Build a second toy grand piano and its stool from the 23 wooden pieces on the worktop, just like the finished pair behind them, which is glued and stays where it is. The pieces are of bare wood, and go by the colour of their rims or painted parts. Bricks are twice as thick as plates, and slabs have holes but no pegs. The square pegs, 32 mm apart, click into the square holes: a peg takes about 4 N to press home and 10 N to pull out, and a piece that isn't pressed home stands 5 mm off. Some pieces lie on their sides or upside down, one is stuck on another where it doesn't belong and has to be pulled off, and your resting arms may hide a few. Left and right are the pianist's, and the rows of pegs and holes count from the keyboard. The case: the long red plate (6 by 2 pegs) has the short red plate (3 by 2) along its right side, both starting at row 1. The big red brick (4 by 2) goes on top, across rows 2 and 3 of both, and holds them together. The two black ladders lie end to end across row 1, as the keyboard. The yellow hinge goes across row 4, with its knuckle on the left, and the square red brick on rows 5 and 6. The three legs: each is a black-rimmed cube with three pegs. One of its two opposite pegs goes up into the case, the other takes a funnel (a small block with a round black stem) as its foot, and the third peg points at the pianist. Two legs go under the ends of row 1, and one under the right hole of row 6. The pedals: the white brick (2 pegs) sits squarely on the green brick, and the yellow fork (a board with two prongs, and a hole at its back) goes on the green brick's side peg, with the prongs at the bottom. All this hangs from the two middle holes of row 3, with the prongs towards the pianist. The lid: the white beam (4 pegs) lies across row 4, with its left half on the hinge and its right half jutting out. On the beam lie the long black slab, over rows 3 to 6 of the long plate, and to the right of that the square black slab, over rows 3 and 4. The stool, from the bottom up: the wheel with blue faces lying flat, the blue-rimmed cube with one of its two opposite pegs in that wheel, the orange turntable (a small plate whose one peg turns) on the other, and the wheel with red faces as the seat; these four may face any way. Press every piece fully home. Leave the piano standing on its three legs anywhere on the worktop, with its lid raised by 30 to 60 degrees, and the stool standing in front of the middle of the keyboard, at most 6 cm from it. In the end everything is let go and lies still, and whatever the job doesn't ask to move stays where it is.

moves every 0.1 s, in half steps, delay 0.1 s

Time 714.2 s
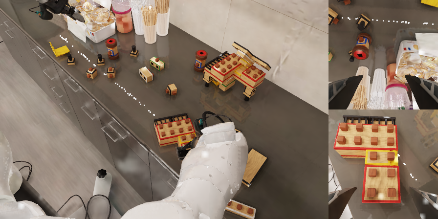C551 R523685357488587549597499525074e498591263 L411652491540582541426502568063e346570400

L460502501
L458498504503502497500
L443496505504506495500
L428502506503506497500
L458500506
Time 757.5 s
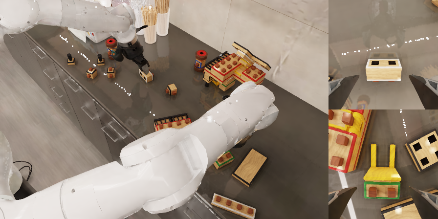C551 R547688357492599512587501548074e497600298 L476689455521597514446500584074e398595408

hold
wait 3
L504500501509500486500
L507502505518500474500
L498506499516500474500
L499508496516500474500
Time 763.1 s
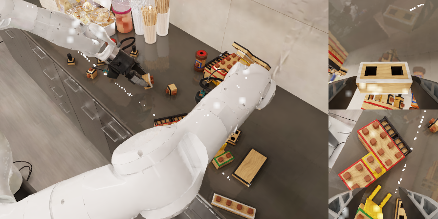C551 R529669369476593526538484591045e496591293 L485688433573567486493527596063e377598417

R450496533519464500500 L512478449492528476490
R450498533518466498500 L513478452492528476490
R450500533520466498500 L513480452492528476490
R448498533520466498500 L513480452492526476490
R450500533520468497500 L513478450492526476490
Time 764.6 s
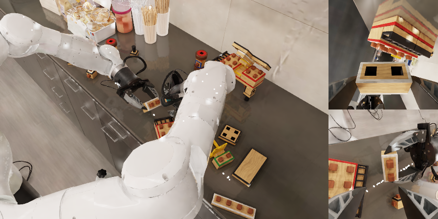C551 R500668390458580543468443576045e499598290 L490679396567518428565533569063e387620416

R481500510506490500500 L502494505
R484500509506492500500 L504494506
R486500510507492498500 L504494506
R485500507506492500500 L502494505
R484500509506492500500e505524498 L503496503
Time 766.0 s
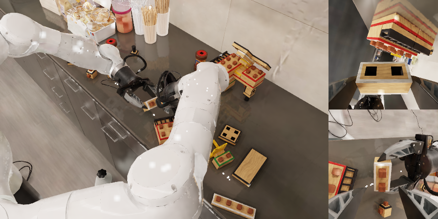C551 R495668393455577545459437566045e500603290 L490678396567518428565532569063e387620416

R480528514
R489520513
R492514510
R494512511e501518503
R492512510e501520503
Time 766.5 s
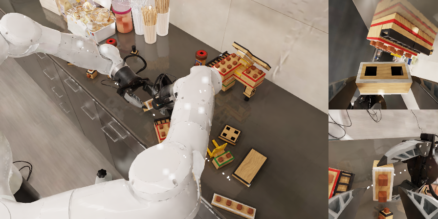C551 R491673396454577545460437567045e500605293 L490678396567518428565532569063e387620416

R493512508
R495510507
R495510509
R495508507
R499504504502502501460
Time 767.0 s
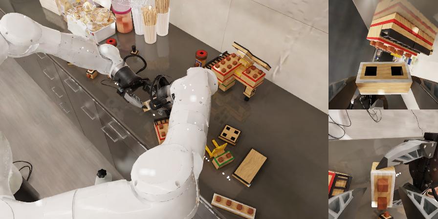C551 R489676397454577544460437567045e500608294 L490678396567518428565532569063e387620416

R501500503502502501460
R502500501500500500470
R502500501500500500470
R502500501500500500470
hold
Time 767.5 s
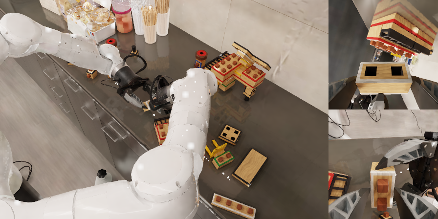C551 R489676398454576545460437566031e500609294 L490678396567518428565532569063e387620416

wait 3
L500500500500500500514
L500500500500500500513
L500500500500500500510
hold
hold
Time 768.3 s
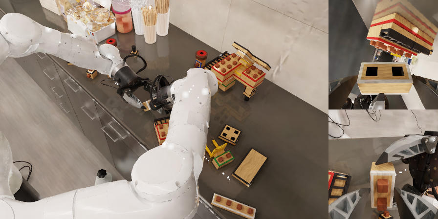C551 R489676398454576545460437566031e500609294 L490678396567518428565532569074e387620417

hold
L483496517
L472492531
L472494537
L485498518
L486498514
L484496516
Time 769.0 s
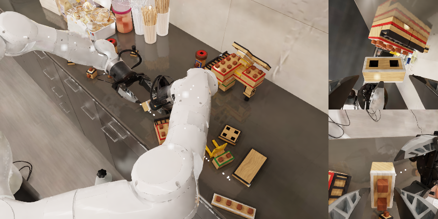C551 R489676398454576545460437566031e500609294 L485676402567518428565532569074e384619418

L483498517
L488498515
L489498513
L490498511
L490500511
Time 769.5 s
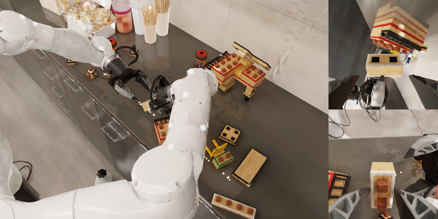C551 R489676398454576545460437566031e500609294 L482675405567518428565532569074e382619418

L490500511
L493500508
L499500504
L499500502e493508502
Le493508502
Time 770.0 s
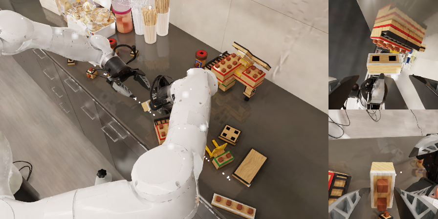C551 R489676398454576545460437566031e500609294 L480675407567518428565532569074e381619418

hold
hold
hold
hold
hold
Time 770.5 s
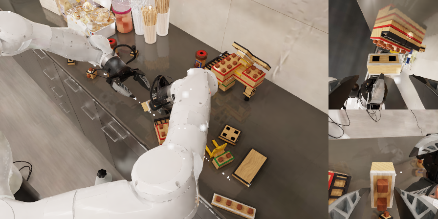C551 R489676398454576545460437566031e500609294 L480675407567518428565532569074e380620419

hold
hold
hold
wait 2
R517492487498502495490 L484502520504496506470
R535486474495504490490 L471502541509490512470
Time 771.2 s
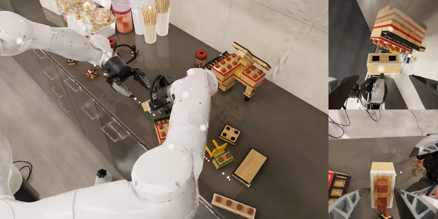C551 R490676397454577545460437567031e500608293 L480675408568519429564532569068e379619419

R550478467494506487490 L460498554512486513483
R554478462494506487490 L456500552512486515500
R549480464494504487490 L460502547510488514500
R549484462494504487490 L463502546510488514500
R553486459494504487490e505500468 L459500549510486514500
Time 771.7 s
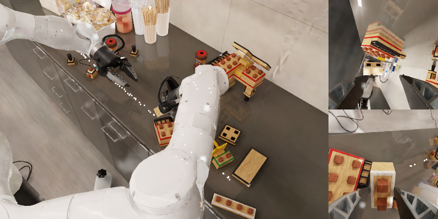C551 R501672388465584541456446572031e501603287 L470676421572535440551532580045e369612420

R560488455493506485490e506504466 L456498552510486514500e449482499
R536490475499504491490 L472500532507492509500e466492499
R536494475497504490490 L475496534508490507500
R549496464494504487490 L466498543511488512500
R560496455495506485490 L457500555512486515500
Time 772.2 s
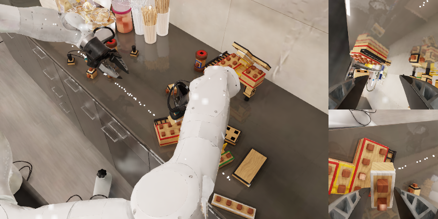C551 R514671379476590538453456576031e502603281 L461676433574548452538529588045e359607420

R540496470497504490490 L474500533507492509500
R540498470495504490490 L474500533507490509500
R549498462495504485490 L461502546510488514500
R561498454495506485490 L455498554510486514500
R538498471497504490490 L473500535507490509500
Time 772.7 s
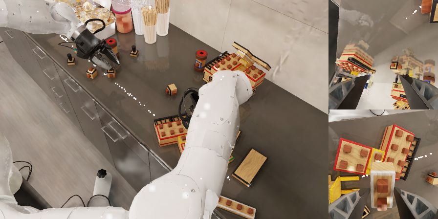C551 R526671369489593534451465580031e502602276 L452676445572560465525525593045e353603418

R540498470497504490490e502510484 L473500535507490509500
R552498461494504487490e501510479 L463502544510488514500
R558498457495506485490 L457502555512486515500
R537498473497504490490 L473502535507492509500e484506497
R537508473497504490490 L472508537507490509500e484508498
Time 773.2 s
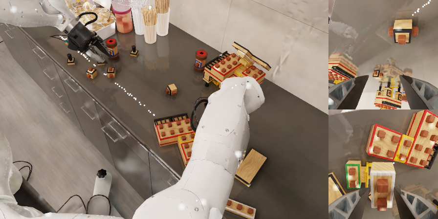C551 R538671360501596529451475583031e502603271 L443677456568570477513519597045e348601417

R549520464495506485490 L464512547511486512500
R553528457495508485490 L457514555512484515500
R528518476498504493490 L474510531506492508500
R510530491498502495490 L477516530507492509500
R505544498498502493490 L469526540510488514500
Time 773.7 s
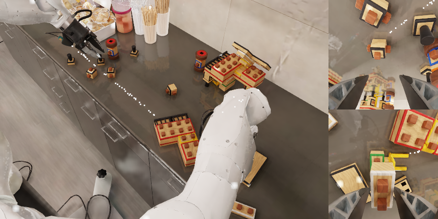C551 R548675353512596525452483586031e502605268 L435680467562578490501512599045e346601416

R501550496498502495490 L467528539508488513500
R502538494498502495490 L476520532507492509500
R501518496 L481518525506494508500
R499504497 L483516519506494508500
L486514516504494506500
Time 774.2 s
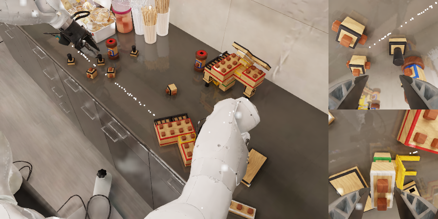C551 R549684352517596523452487587031e502608268 L428686476555584501491505599045e346602416

L490510511502496505500
L490510511
L492510510503498503500
L490508509503496503500
L492508506502498505500
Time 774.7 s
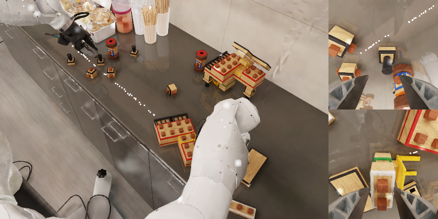C551 R549684352517596524452487587031e502608268 L425688479551586506487501599045e347602417

L493506508
L498502506e497508501
Re499490504 L500502500e494508500
Re499490504
hold
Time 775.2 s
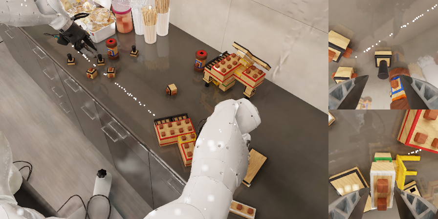C551 R549684352517596524453487587031e502607267 L424690480549587507486500599045e347603417

hold
hold
hold
hold
hold
hold
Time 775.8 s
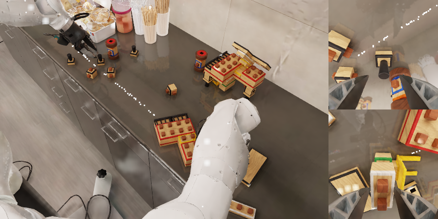C551 R549684352517596524452487587031e502607268 L424690480549587507487500599045e347603417

R501504503
R501506503502500501490
R502508501
R501508496
R503508497
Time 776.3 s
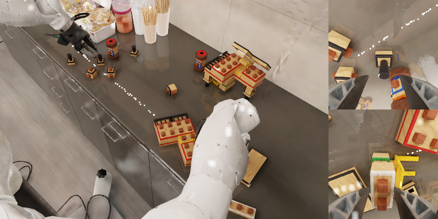C551 R549684353516596525452486587031e502607268 L424690480550587507487500599045e347603417

R503508499
R503510499
R502510501
R501514498
R498520495497500503490
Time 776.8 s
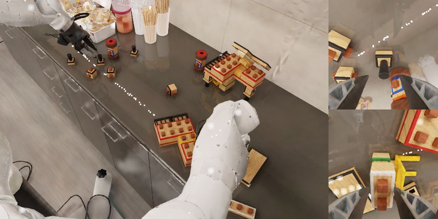C551 R549686353517595525452486587031e502607268 L424690480550587507487500599045e347603417

R494524494
R492526493
R490530492
R488534492e500498506
R487532489494498504490e500496506
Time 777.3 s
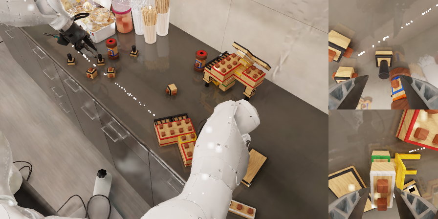C551 R550685354517595525453485587031e503607269 L424690480550587507487500599045e347603417

R500500500500500500490
R500500500
R497494497
R498496495
R502496494
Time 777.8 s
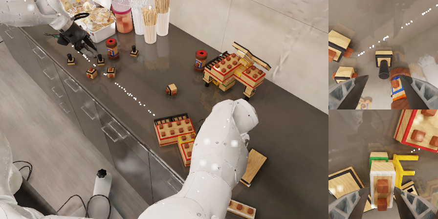C551 R549685354517595526452485587031e502606269 L424690480550587507487500599045e347603417

R501500496
R501500496
R501486496
R501472496
R503466492500498500490
R503466486
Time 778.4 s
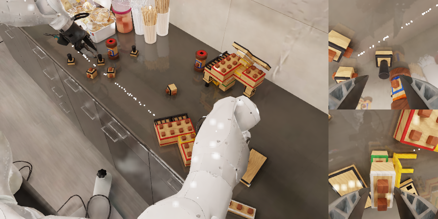C551 R549682353517595525452486587031e502605268 L424690480550587507487500599045e347603417

R503488491502502501490
R501508498
R499518497
R501518496
R501518498
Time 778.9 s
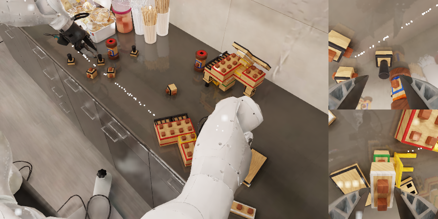C551 R549681352517595526452485587031e502604267 L424690480550587507487500599045e347603417

R499518497
R499518496
R499512496
R501506496
hold
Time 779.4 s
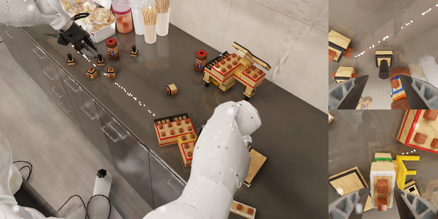C551 R549684352517595526452485587031e502605267 L424690480550587507487500599045e347603417

hold
R501506503
R501510504
R501508504
hold
hold
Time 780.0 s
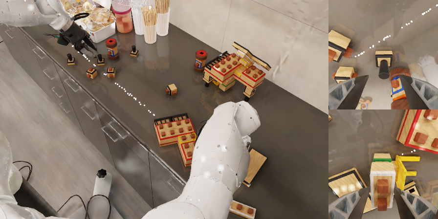C551 R549685352516595526452485587031e502606267 L424690480550587507487500599045e347603417

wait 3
R500502500
R500504500
R500506500
R499508502
R501510503
R501510503
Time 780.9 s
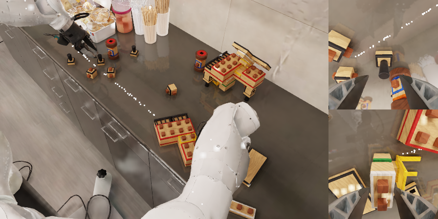C551 R549686353517595526453485587031e502606268 L424690480550587507487500599045e347603417

R500508500
R500504500
hold
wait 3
R499508497
R495512496499498502490
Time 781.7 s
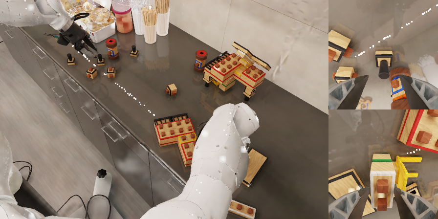C551 R549687353517595526453485587031e502607268 L424690480550587507487500599045e347603417

R493514495
R494516494
R494518494
R492520493
R494516494
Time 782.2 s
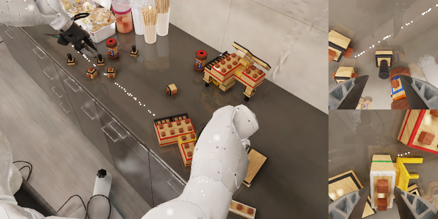C551 R549689353516595527452484586031e502607268 L424690480550587507487500599045e347603417

R494516494
R496512494
R497506497
R499504497
R501502498500500500490
hold
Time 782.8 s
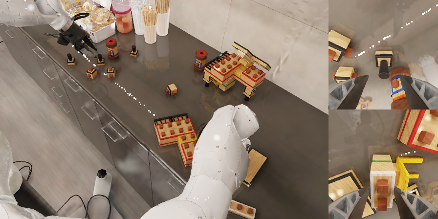C551 R549688354516595527452484586031e502607269 L424690480550587507487500599045e347603417

hold
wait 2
R499502497500500500514
R499502497500500500510
R499502497499500502507
R501496503
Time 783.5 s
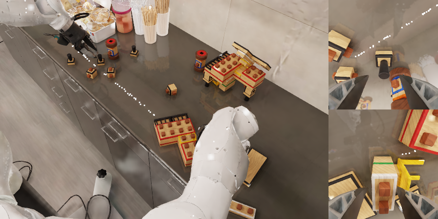C551 R549689353516595527452484586040e502607268 L424690480550587507487500599045e347603417

R501496503
R499496504
R497472497
R497450490
R500438489
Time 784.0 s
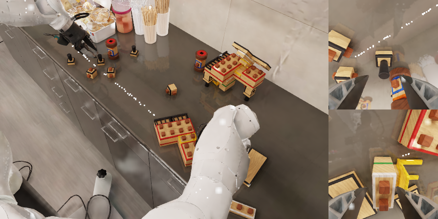C551 R549686352515595526452484586040e502606267 L424690480550587507487500599045e347603417

R498438489
R498462495
R500486500
hold
hold
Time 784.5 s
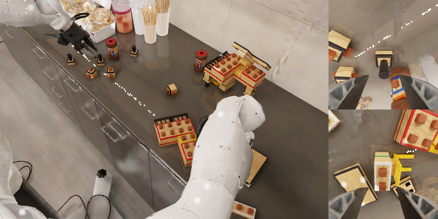C551 R548677351516595527452484586040e501603264 L424690480550587507487500599045e346603417

hold
L500476500
L500450500502500501500
L499448502516510503500
L498462499527520507500
L503470497528522510500
L507468498528524512500
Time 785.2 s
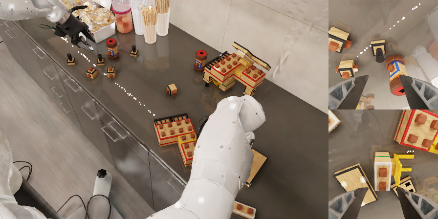C551 R548677350516595527452484586040e501603264 L424679481547587514496486599045e342599415

L513468500528524512500
L517470500528524512500
L523476500529524514500
L529482502529524514500
L533488503526524516500
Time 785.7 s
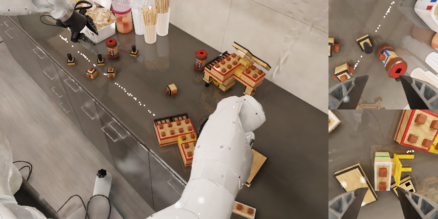C551 R548677350516595527452484586040e501603264 L429671482542587528520461590045e343594413

L533492503526522516500
L535498504528522518500e531488502
L534504501525524519500
L537500503526524518500
L539500505528522518500
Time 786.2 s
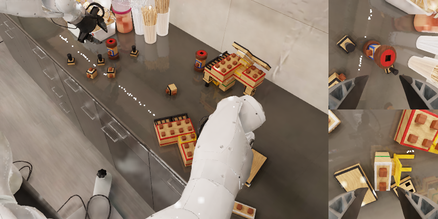C551 R548677350516595527452484586040e501603264 L437669483536584541544446572045e351589413

L535506502524522521500
L533504503524522523500
L534502506526520522500
L534504506526520522500
L535504504523520525500
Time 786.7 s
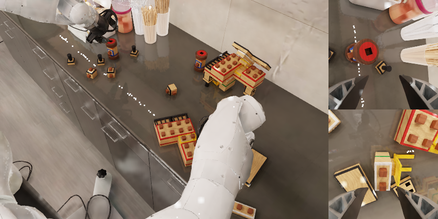C551 R548677350516595527452484586040e501603264 L447669485530578555566442547045e364585413

L534502506523520525500
L534502506523520525500
L532508505523520525500
L534512506522518527500
L532516507522518527500
